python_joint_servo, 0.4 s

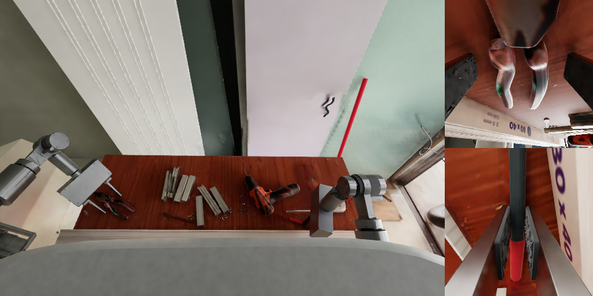R joints 107 -82 -92 -94 10 110 110, 331 -340 14, 0 2 -100, -96 30 0, 11. L joints -111 -65 111 -69 -57 95 -69, 428 464 18, -25 -43 -87, 87 -49 -1, 76. Torso joints 370. Base. Head 0 52. Camera 62 -2 855, 61 0 -79, -1 -100 0
right.servo_j([1.861, -1.427, -1.603, -1.643, 0.174, 1.925, 1.922])
right.gripper.move(0.011)
left.servo_j([-1.938, -1.138, 1.931, -1.205, -1.001, 1.651, -1.206])
left.gripper.move(0.076)
torso.move(0.370)
base.move(0.000, 0.000, 0.000)
head.move(0.000, 0.899)

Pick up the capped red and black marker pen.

right.servo_j([1.887, -1.427, -1.594, -1.720, 0.174, 2.039, 1.922])
right.gripper.move(0.005)
left.servo_j([-1.990, -1.101, 1.914, -1.255, -1.046, 1.738, -1.243])
left.gripper.move(0.077)
head.move(0.000, 0.898)
